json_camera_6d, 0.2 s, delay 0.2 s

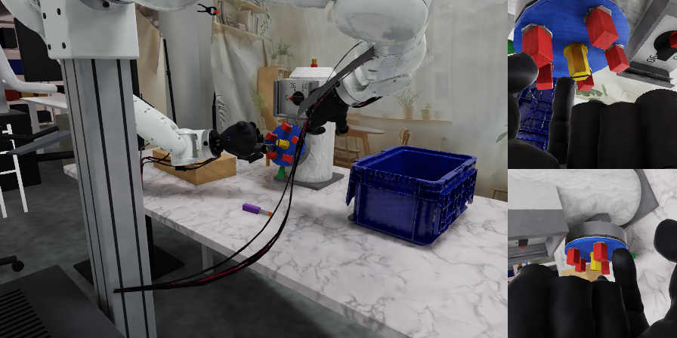R 192 -97 890, 37 65 66, 77 19 -61, 27, tips -16 -138 197, -5 -168 191, -30 -138 94, -13 -136 83, 2 -128 80. L 35 -52 1020, 69 37 62, 71 -50 -49, 26, tips -33 150 185, -22 173 181, -29 139 86, -18 136 76, 1 130 70. Camera 371, 0 -96 -29
{"right": {"position": [0.192, -0.097, 0.890], "rotation": [0.526, -0.733, 0.431, 0.768, 0.190, -0.612], "gripper": 0.027, "thumb": [-0.016, -0.138, 0.197], "index": [-0.005, -0.168, 0.191], "middle": [-0.030, -0.138, 0.094], "ring": [-0.013, -0.136, 0.083], "little": [0.002, -0.128, 0.080]}, "left": {"position": [0.035, -0.052, 1.020], "rotation": [-0.130, -0.783, 0.608, 0.715, -0.499, -0.490], "gripper": 0.026, "thumb": [-0.033, 0.150, 0.185], "index": [-0.022, 0.173, 0.181], "middle": [-0.029, 0.139, 0.086], "ring": [-0.018, 0.136, 0.076], "little": [0.001, 0.130, 0.070]}}

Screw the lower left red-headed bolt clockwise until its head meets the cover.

{"right": {"position": [0.192, -0.097, 0.890], "rotation": [0.526, -0.733, 0.431, 0.767, 0.191, -0.612], "gripper": 0.030, "thumb": [-0.016, -0.138, 0.197], "index": [-0.005, -0.168, 0.190], "middle": [-0.030, -0.138, 0.094], "ring": [-0.013, -0.136, 0.083], "little": [0.002, -0.128, 0.080]}, "left": {"position": [0.034, -0.044, 1.022], "rotation": [-0.170, -0.752, 0.637, 0.701, -0.547, -0.458], "gripper": 0.029, "thumb": [-0.032, 0.150, 0.185], "index": [-0.021, 0.173, 0.181], "middle": [-0.029, 0.139, 0.086], "ring": [-0.018, 0.136, 0.076], "little": [0.001, 0.130, 0.070]}}
